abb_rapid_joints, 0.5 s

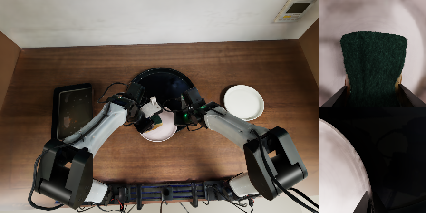R joints 24 99 52 -25 -17 29, 296 -55 31, 15 39 -91, 3 -92 -39, 3. L joints -23 97 61 -45 20 32, 273 72 67, -2 -37 -93, -82 -53 22, 49. Camera 70 27 794, 36 -1 -93, -3 -100 0
T_ROB_R: MoveAbsJ [24.4,99.0,52.0,-24.9,-16.9,28.6], vmax, fine, tool0;
T_ROB_R: g_MoveTo 3.3;
T_ROB_L: MoveAbsJ [-23.2,97.2,61.2,-45.5,20.0,32.4], vmax, fine, tool0;
T_ROB_L: g_MoveTo 48.9;

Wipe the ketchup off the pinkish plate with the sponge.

T_ROB_R: g_MoveTo 0.0;
T_ROB_L: MoveAbsJ [-12.4,89.1,63.9,-50.1,19.6,36.2], vmax, fine, tool0;
T_ROB_L: g_MoveTo 43.0;
